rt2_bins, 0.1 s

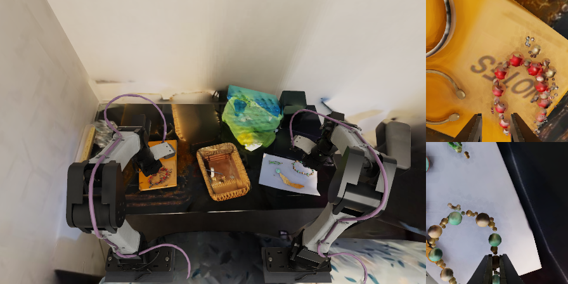R 322 -330 56, 6 11 -99, 77 -63 -2, 5. L 295 235 62, 6 -9 -99, -80 -60 1, 20. Camera -89 30 893, 52 -1 -86, 0 -100 1

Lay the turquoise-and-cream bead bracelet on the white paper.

0 128 128 124 128 128 127 255 128 128 128 128 128 128 196
